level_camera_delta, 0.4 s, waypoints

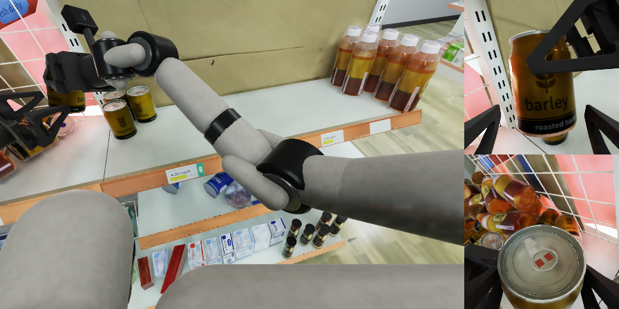R -345 223 442, -90 31 31, 42 43 80, 65. L -373 253 399, 47 -1 88, 88 11 -47, 78. Base. Camera 422, -1 71 70, 100 2 0

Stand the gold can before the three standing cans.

R534501509511500494486 L483505482492497506501 B500500501
